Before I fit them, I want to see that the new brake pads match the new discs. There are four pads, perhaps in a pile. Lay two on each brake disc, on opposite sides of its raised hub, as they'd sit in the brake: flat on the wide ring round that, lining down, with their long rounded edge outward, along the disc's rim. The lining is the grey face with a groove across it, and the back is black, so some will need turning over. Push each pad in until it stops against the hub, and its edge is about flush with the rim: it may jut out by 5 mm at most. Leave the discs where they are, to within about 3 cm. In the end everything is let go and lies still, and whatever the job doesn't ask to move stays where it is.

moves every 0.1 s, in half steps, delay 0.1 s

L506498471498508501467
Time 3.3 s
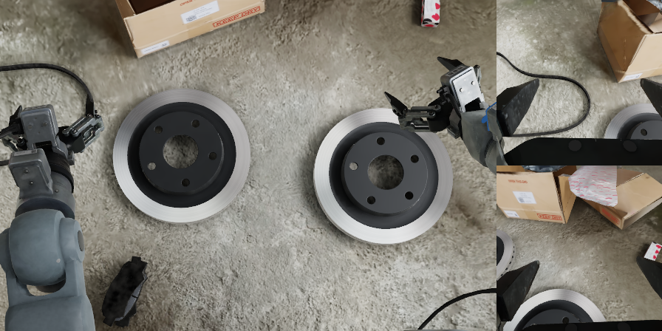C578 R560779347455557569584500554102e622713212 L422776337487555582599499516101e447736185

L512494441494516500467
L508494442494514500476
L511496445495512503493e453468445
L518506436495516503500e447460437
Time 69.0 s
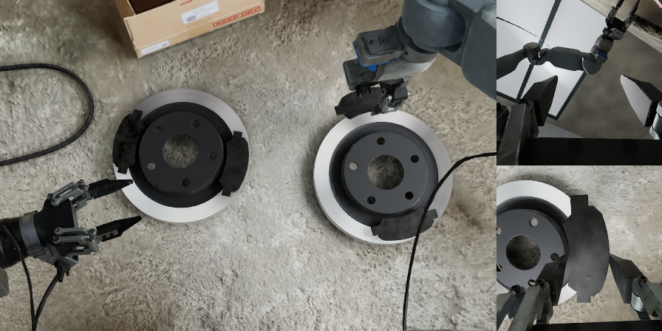C578 R549806343485598490474505596047e616696290 L460753293595500531473549583067e384685211

R504512507507496491490
R505512505507498490490
R501512504507498491490
R501512504507496491490
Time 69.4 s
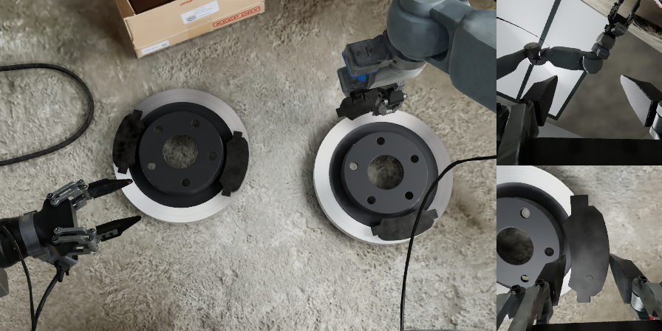C578 R550810344493600495471503596047e614697291 L460753293595500532473549583067e384685211

R503512505507496491490
R501510502507496491490
R499506502504498495490
hold
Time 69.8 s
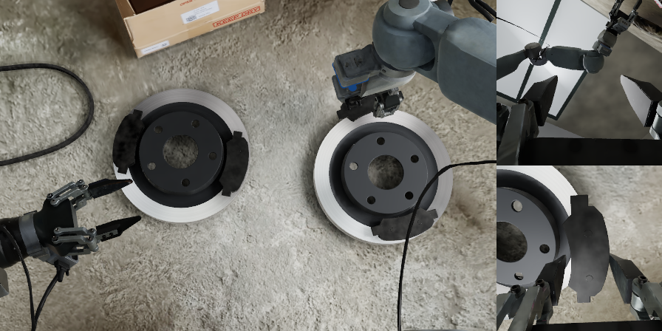C578 R551813345500600499469500595047e612698292 L460753293595500532473549583067e384685211

R501498504
R503498503
R503498503
hold
hold
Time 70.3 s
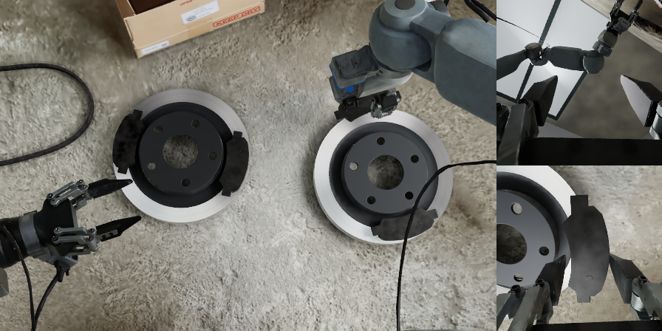C578 R550812345500600500469500595047e611698292 L460753293595500532473549583067e384685211

hold
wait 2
R501524498
R499548496
R501558488
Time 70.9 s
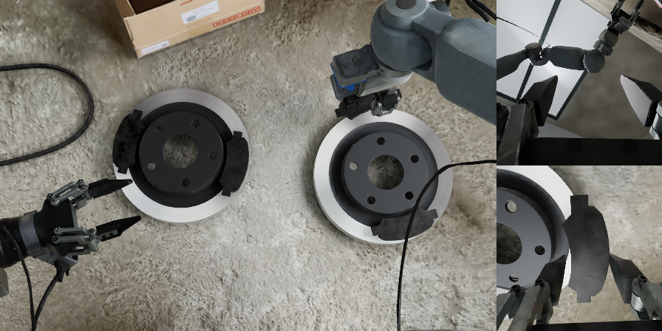C578 R550815346499600501469499595047e611699292 L460753293595500532473549583067e384685211

R503554488498500501490
R504540495
R504532495
R499522496
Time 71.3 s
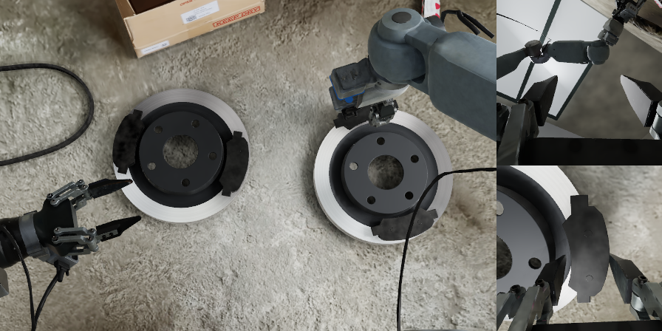C578 R551824344499600500469500595047e608702291 L460753293595500532473549583067e384685211

R499516496
R501510498
R499506496
R499504496500500500514
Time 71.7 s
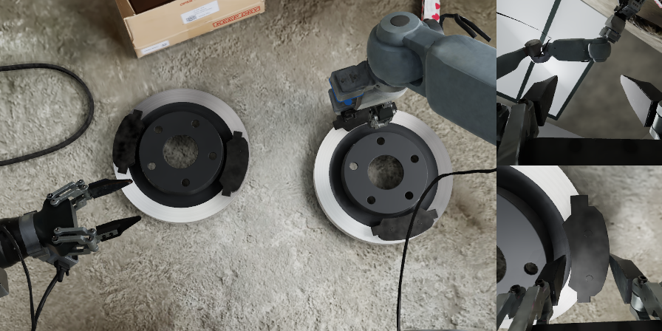C578 R551827344499600500469500595047e607704291 L460753293595500532473549583067e384685211

R499504498500500500508
R497500497488500497505
R495496495475500491500
R496490507470500489500
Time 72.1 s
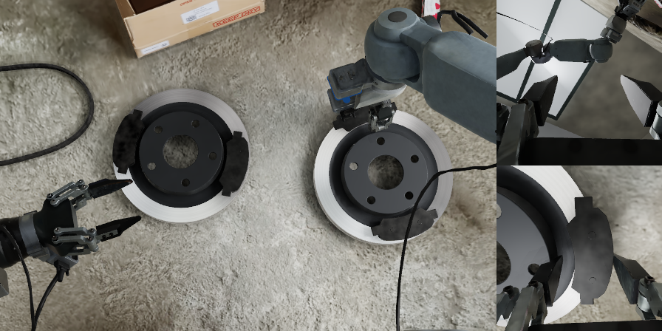C578 R550827343500600494469506595055e603704293 L460753293595500532473549583067e384685211

R502490509468500489500
R507490510468502487500
R508492508469502485500
R512496495482502491500
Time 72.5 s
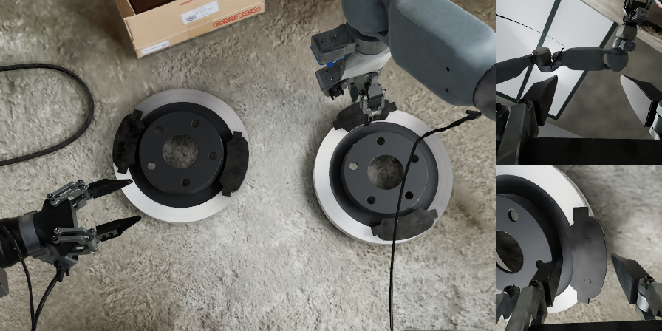C578 R548824344506596473468528591054e587704301 L460753293595500532473549583067e384685211

R520500481495504495500
R527504470
R510504465
R502504471
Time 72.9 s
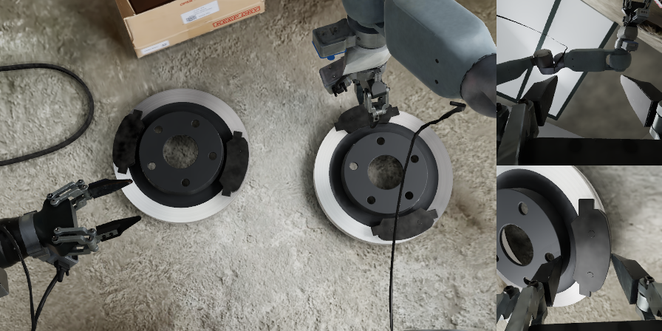C578 R551823341510594466471535589054e582704303 L460753293595500532473549583067e384685211

R502502478e520488502
R502502484e515486506
R508502488
R502502499
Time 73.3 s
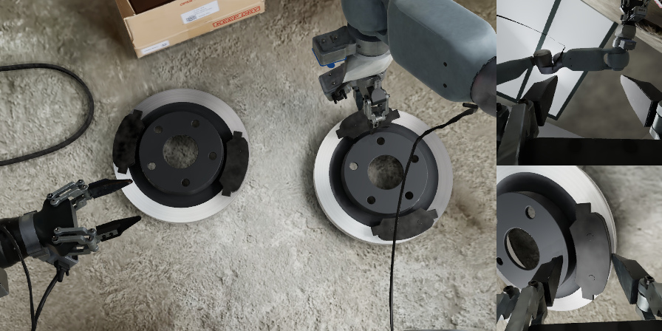C578 R550823339509594467471535589054e585702303 L460753293595500532473549583067e384685211

R499502512
R496498515
R498492516
R501470511e512474516
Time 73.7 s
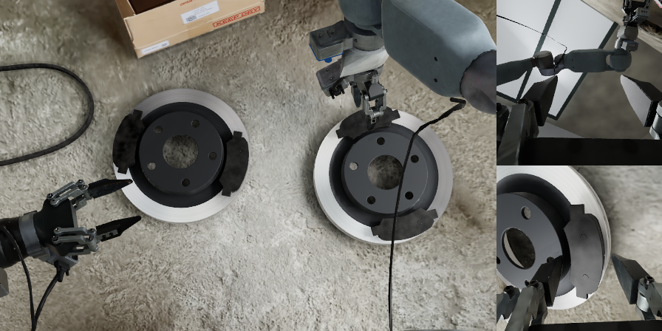C578 R550823342510593466470536589054e582702305 L460753293595500532473549583067e384685211

R501452504e531462517
R503430505
R499416498
R495406496
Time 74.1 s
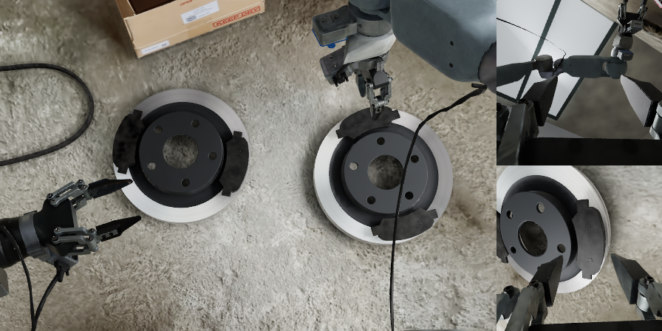C578 R550812343510593465472536589054e588695307 L460753293595500532473549583067e384685211

R492404498
R492414498e537434515
R492422498e531432517
R504458501
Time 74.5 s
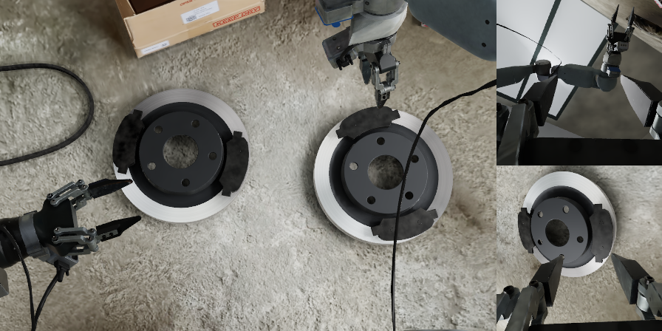C578 R549793343509593465471536589054e596685309 L460753293595500532473549583067e384685211

R501488496
R503504490
R502502492
R500502494
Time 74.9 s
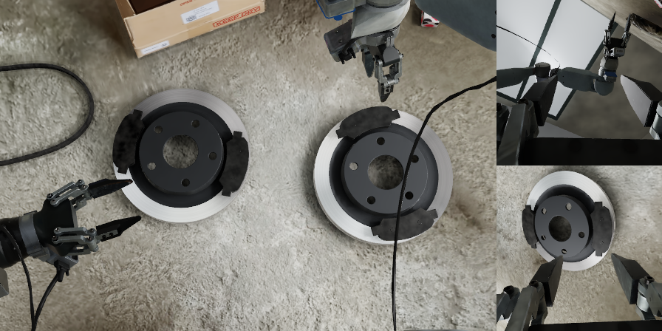C578 R549790344510594466470535589054e598681310 L460753293595500532473549583067e384685211

R502502494
R501502496
hold
hold
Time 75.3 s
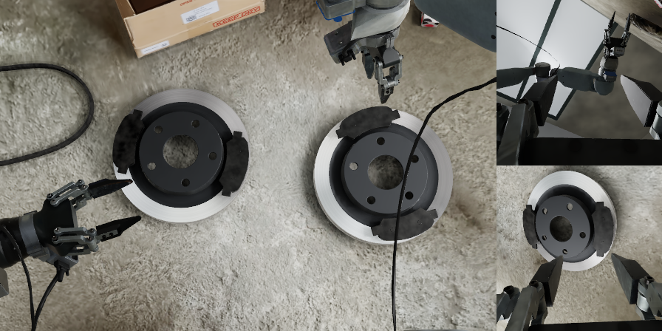C578 R550790343510593466471536589054e598681310 L460753293595500532473549583067e384685211

hold
hold
hold
hold
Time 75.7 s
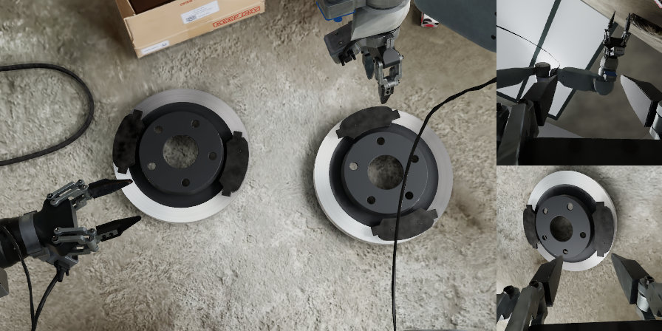C578 R550790343510593466471536589054e598681310 L460753293595500532473549583067e384685211

hold
hold
hold
hold
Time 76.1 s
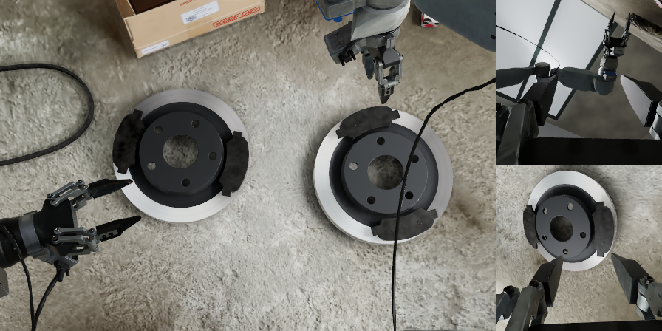C578 R550790343510593466471536589054e598681310 L460753293595500532473549583067e384685211

hold
hold
hold
hold
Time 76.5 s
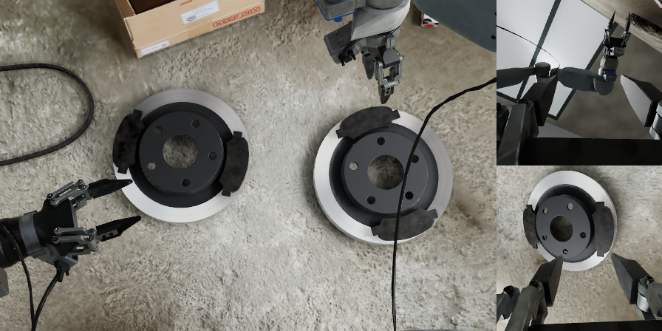C578 R550790343510593466471536589054e598681310 L460753293595500532473549583067e384685211

done
